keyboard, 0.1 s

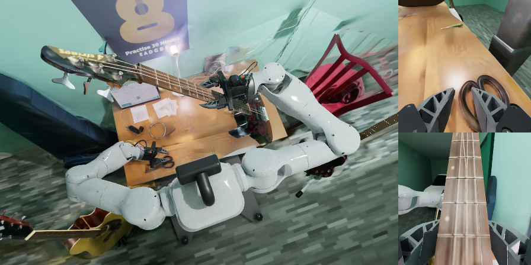R 4 689 302, -97 4 -25, -25 1 97, 53. L -194 1222 164, 79 61 -3, -4 0 -100, 25. Camera 1245, -1 97 24, 100 1 0

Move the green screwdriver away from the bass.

R> x41 L> d12 r13 w1 z12
